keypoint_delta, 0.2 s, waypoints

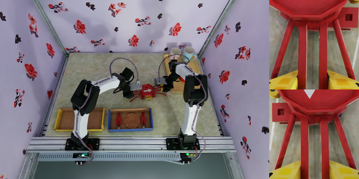R 207 914 553, -41 91 -9, -19 1 98, 29. L -8 919 511, 40 91 8, 20 0 -98, 29. Camera 949, 1 86 51, 100 -1 0

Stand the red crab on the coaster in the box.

R500497500498499508502499492 L500497500498500513501500492
